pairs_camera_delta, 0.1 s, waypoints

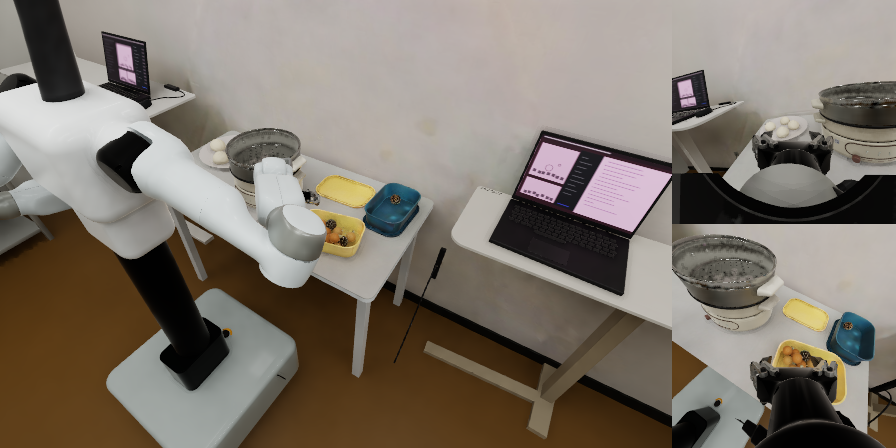R -108 -62 1174, 16 21 96, 98 -9 -15, 89. L -611 -252 1335, 36 -42 84, 90 40 -18, 89. Camera 913, 0 -74 -68

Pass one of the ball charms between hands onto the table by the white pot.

R: position x=+27 y=+12 z=-10 rotation rx=-7.3 ry=+2.4 rz=+3.3 grip=-9
